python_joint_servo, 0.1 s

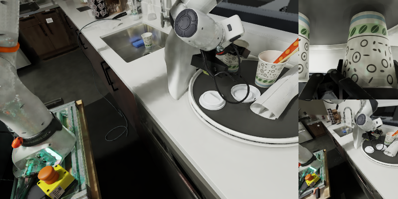R joints 13 33 -18 -102 118 160 -122, 771 -48 109, 79 19 -59, -23 97 0, 79. Camera 258 -495 473, 20 71 -67, 90 -40 -16
arm.servo_j([0.220, 0.582, -0.306, -1.783, 2.067, 2.786, -2.131])
arm.gripper.move(0.079)

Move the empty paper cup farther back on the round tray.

arm.servo_j([0.223, 0.649, -0.312, -1.722, 2.131, 2.804, -2.148])
